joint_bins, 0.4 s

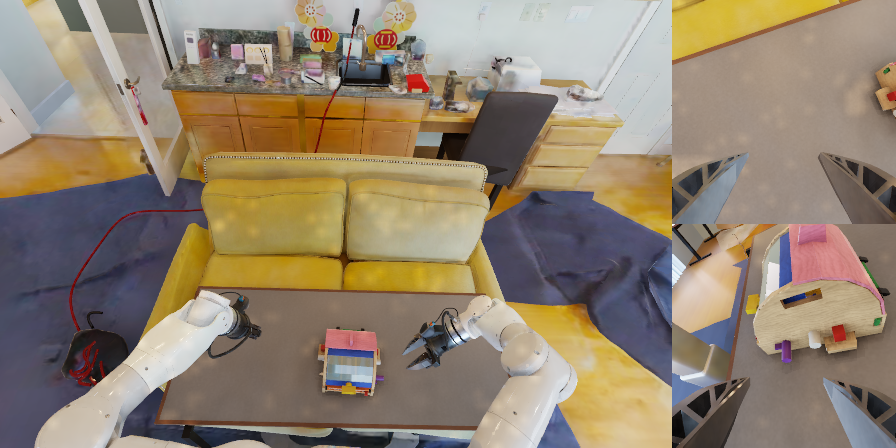R joints -163 53 106 -66 94 -19 74, 385 -197 330, -24 71 -66, 93 -2 -36, 59. L joints -72 -16 80 -113 -113 55 13, 417 326 410, 33 -10 -94, -31 -95 0, 59. Camera -59 54 1451, 67 1 -74, 5 -100 3

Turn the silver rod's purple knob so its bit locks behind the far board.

done
